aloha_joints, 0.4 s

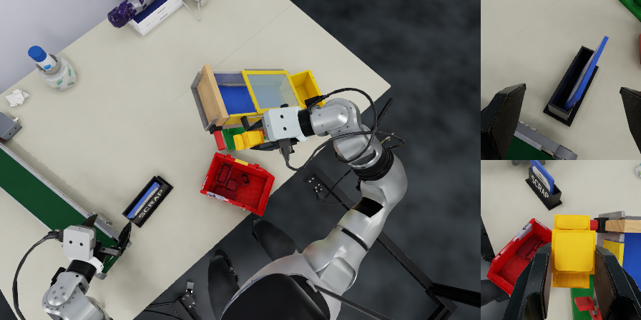R joints -36 -88 -17 -9 48 51 76, 274 -169 274, 43 71 -55, 90 -39 20, 29. L joints -43 54 6 -10 -17 64 -66, 335 169 166, 56 -64 -53, -74 -67 2, 75. Camera 136 -33 823, 21 -16 -96, -60 -80 0
[-0.742, 0.943, 0.113, -0.174, -0.298, 1.117, -1.157, 0.91, -0.633, -1.539, -0.290, -0.164, 0.829, 0.898, 1.331, 0.35]

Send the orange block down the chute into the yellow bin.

[-0.742, 0.943, 0.113, -0.174, -0.298, 1.117, -1.157, 0.92, -0.836, -1.561, -0.046, 0.134, 0.715, 0.771, 1.344, 0.00]
